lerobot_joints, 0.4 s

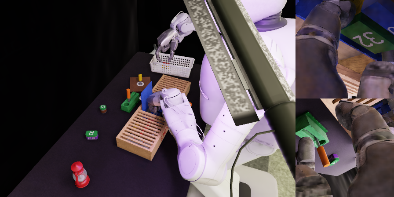R joints 79 -73 4 98 -100 15 20, 419 -243 170, -12 32 -94, -94 -34 0, 35, tips -50 -72 200, -47 -116 200, -26 -77 96, -5 -81 91, 14 -87 80. L joints 26 -33 32 108 -133 21 -28, 347 -14 33, 2 -29 -96, 99 -14 6, 41, tips -45 71 198, -45 123 198, -22 72 103, -2 75 100, 16 82 88. Camera 82 756 804, 30 -69 -66, -91 -40 1
{"right_j1.pos": 79.0, "right_j2.pos": -73.2, "right_j3.pos": 4.1, "right_j4.pos": 98.3, "right_j5.pos": -99.6, "right_j6.pos": 15.3, "right_j7.pos": 20.3, "right_grip.pos": 38, "right_thumb_x.pos": -49.8, "right_thumb_y.pos": -72.0, "right_thumb_z.pos": 200.2, "right_index_x.pos": -46.9, "right_index_y.pos": -115.8, "right_index_z.pos": 199.9, "right_middle_x.pos": -25.6, "right_middle_y.pos": -77.0, "right_middle_z.pos": 96.2, "right_ring_x.pos": -5.2, "right_ring_y.pos": -81.2, "right_ring_z.pos": 91.4, "right_little_x.pos": 14.0, "right_little_y.pos": -86.7, "right_little_z.pos": 80.5, "left_j1.pos": 26.3, "left_j2.pos": -32.8, "left_j3.pos": 31.7, "left_j4.pos": 107.9, "left_j5.pos": -132.7, "left_j6.pos": 21.0, "left_j7.pos": -27.7, "left_grip.pos": 43, "left_thumb_x.pos": -44.9, "left_thumb_y.pos": 71.5, "left_thumb_z.pos": 198.0, "left_index_x.pos": -45.3, "left_index_y.pos": 123.3, "left_index_z.pos": 198.0, "left_middle_x.pos": -21.9, "left_middle_y.pos": 71.9, "left_middle_z.pos": 103.0, "left_ring_x.pos": -2.0, "left_ring_y.pos": 75.2, "left_ring_z.pos": 100.1, "left_little_x.pos": 16.2, "left_little_y.pos": 82.3, "left_little_z.pos": 87.7}

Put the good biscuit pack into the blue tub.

{"right_j1.pos": 79.0, "right_j2.pos": -73.2, "right_j3.pos": 4.1, "right_j4.pos": 98.3, "right_j5.pos": -99.6, "right_j6.pos": 15.3, "right_j7.pos": 20.3, "right_grip.pos": 41, "right_thumb_x.pos": -49.5, "right_thumb_y.pos": -72.7, "right_thumb_z.pos": 200.0, "right_index_x.pos": -46.7, "right_index_y.pos": -115.1, "right_index_z.pos": 199.7, "right_middle_x.pos": -25.6, "right_middle_y.pos": -77.0, "right_middle_z.pos": 96.2, "right_ring_x.pos": -5.2, "right_ring_y.pos": -81.2, "right_ring_z.pos": 91.4, "right_little_x.pos": 14.0, "right_little_y.pos": -86.7, "right_little_z.pos": 80.5, "left_j1.pos": 26.3, "left_j2.pos": -32.7, "left_j3.pos": 31.7, "left_j4.pos": 107.8, "left_j5.pos": -132.7, "left_j6.pos": 21.1, "left_j7.pos": -27.7, "left_grip.pos": 53, "left_thumb_x.pos": -45.1, "left_thumb_y.pos": 70.9, "left_thumb_z.pos": 198.1, "left_index_x.pos": -45.1, "left_index_y.pos": 122.6, "left_index_z.pos": 197.9, "left_middle_x.pos": -21.9, "left_middle_y.pos": 71.9, "left_middle_z.pos": 103.0, "left_ring_x.pos": -2.0, "left_ring_y.pos": 75.2, "left_ring_z.pos": 100.1, "left_little_x.pos": 16.1, "left_little_y.pos": 82.4, "left_little_z.pos": 87.6}
